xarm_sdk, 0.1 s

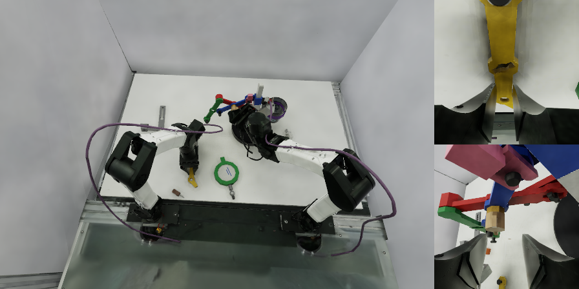R 378 -4 183, 90 33 -28, 5 -72 -70, 46. L 189 175 19, -3 -4 -100, 8 -100 4, 20. Camera -159 42 930, 47 3 -88, 6 -100 0
right.set_servo_cartesian([377.6, -3.7, 182.8, -112.0, -41.3, -54.9])
right.set_gripper_position(412)
left.set_servo_cartesian([189.1, 174.6, 19.1, 177.8, 2.1, 4.5])
left.set_gripper_position(176)

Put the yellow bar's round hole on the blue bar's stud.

right.set_servo_cartesian([393.4, 0.2, 197.6, -108.5, -40.8, -57.7])
right.set_gripper_position(421)
left.set_servo_cartesian([189.1, 174.6, 19.1, 177.8, 2.1, 4.4])
left.set_gripper_position(0)
